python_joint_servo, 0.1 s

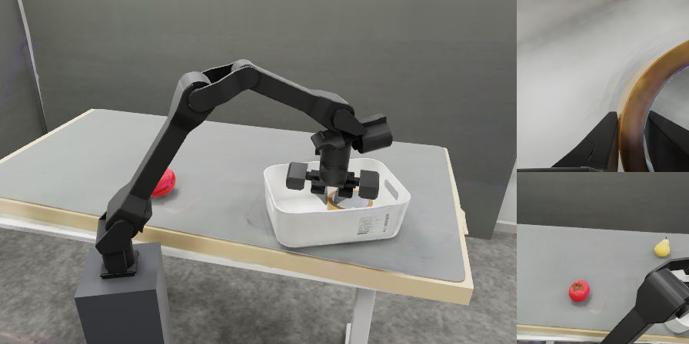R joints -84 124 97 -55 -19 -61, 440 103 41, 10 34 -93, 93 -35 -2, 11. Camera 167 -671 545, 13 87 -47, 99 -15 0
arm.servo_j([-1.464, 2.167, 1.701, -0.955, -0.332, -1.073])
arm.gripper.move(0.011)

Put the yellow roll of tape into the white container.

arm.servo_j([-1.463, 2.175, 1.697, -0.947, -0.327, -1.066])
arm.gripper.move(0.000)
